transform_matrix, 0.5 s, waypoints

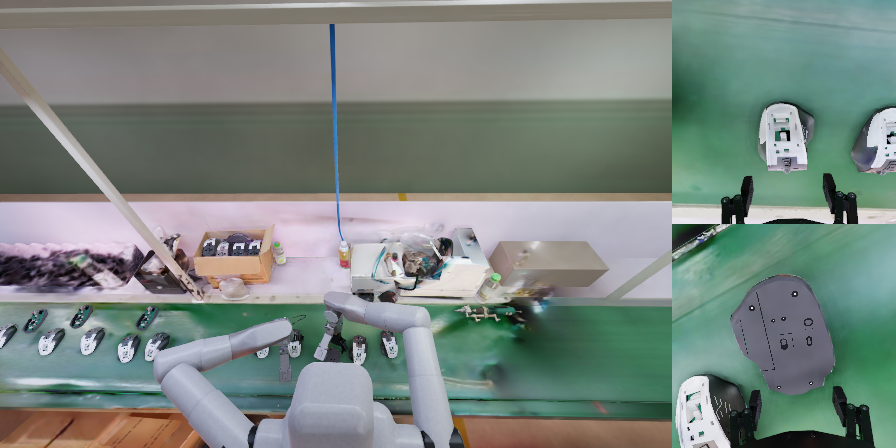R 375 22 41, -19 3 -98, 41 91 -6, 69. L 379 206 98, 26 3 -96, -11 99 0, 69. Camera -73 -7 1254, 70 2 -71, 1 -100 -2
right matrix: -0.890 0.415 -0.191 0.375 0.418 0.908 0.027 0.022 0.185 -0.056 -0.981 0.041; gripper: 0.069
left matrix: -0.959 -0.110 0.262 0.379 -0.107 0.994 0.029 0.206 -0.263 0.000 -0.965 0.098; gripper: 0.069

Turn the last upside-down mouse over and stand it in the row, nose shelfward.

right matrix: -0.888 0.417 -0.195 0.370 0.420 0.907 0.025 0.022 0.188 -0.059 -0.980 0.023; gripper: 0.070
left matrix: -0.958 -0.110 0.266 0.379 -0.107 0.994 0.026 0.206 -0.268 -0.003 -0.964 0.103; gripper: 0.070
